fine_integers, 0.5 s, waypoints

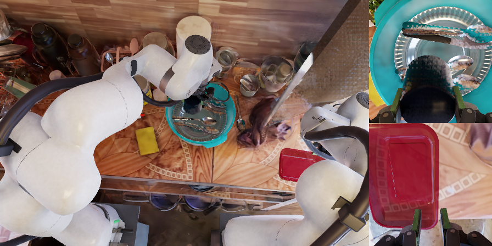R 333 -525 127, -11 -1 -99, 99 -6 -11, 29. L 455 -37 219, 3 1 -100, -8 -100 -1, 63. Camera -15 -36 1150, 37 2 -93, 8 -100 1
33318,-52522,12702,-22301,-21048,1295,2912,45513,-3703,21950,-31293,1255,-446,6337

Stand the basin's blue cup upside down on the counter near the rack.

29956,-45875,17200,-22425,-21021,866,2985,42560,4524,23112,-31416,-700,27,2329
